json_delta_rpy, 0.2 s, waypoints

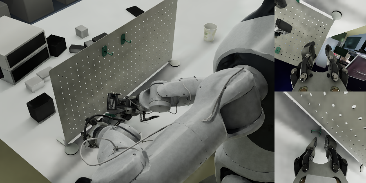R 482 87 55, 73 16 -66, 53 -74 41, 25. L 424 299 178, 81 -22 -54, -4 90 -42, 31. Camera -142 739 989, 46 -58 -67, -78 -63 0

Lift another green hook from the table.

{"right": {"position": {"x": 0.8, "y": 1.0, "z": 0.4}, "rotation": {"roll": 0.3, "pitch": 0.1, "yaw": -0.1}, "grip": 0.22}, "left": {"position": {"x": -0.8, "y": 2.6, "z": -1.8}, "rotation": {"roll": 0.2, "pitch": 0.2, "yaw": 0.1}}}
